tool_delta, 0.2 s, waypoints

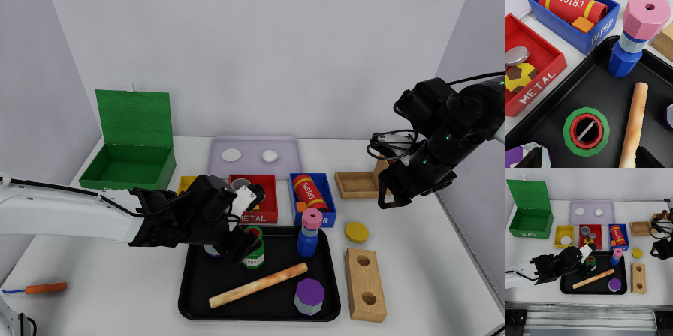R 280 436 418, -12 96 23, -90 0 -44, 67. L -11 549 417, 54 70 45, 64 0 -77, 72. Camera 677, 1 66 75, 100 -1 0

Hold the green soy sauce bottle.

R500500500500500500500 L506500510500503499501
